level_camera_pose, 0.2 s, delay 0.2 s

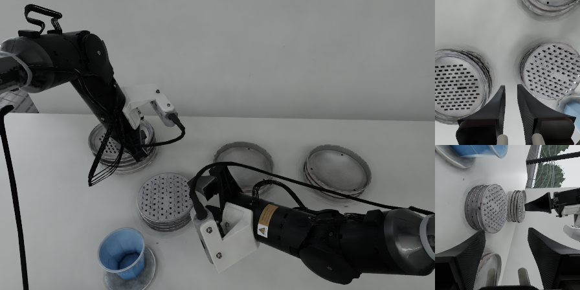R -15 388 252, -72 41 55, -30 -91 28, 65. L -152 385 361, 17 98 12, 54 1 -84, 16. Camera 496, 2 71 70, 100 -3 0
R496597313428541555470409528065 L462596340517598512554501416016

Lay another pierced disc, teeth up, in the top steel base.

R494595312424534556472406520066
